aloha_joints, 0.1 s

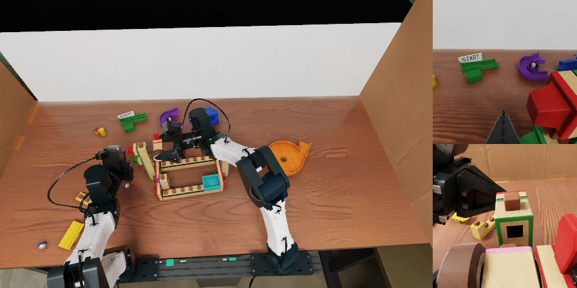R joints 33 118 82 14 -64 -16, 354 148 206, -13 97 -18, 99 13 -2, 71. L joints 9 57 20 23 15 1, 340 268 193, 97 -9 -24, -9 -100 2, 0. Camera -150 -30 964, 56 -2 -83, -4 -100 0
[0.159, 0.998, 0.350, 0.401, 0.269, 0.014, 0.00, 0.582, 2.053, 1.423, 0.244, -1.118, -0.286, 0.69]

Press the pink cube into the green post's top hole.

[0.154, 0.999, 0.377, 0.408, 0.270, 0.026, 0.00, 0.589, 2.059, 1.445, 0.253, -1.102, -0.286, 0.29]
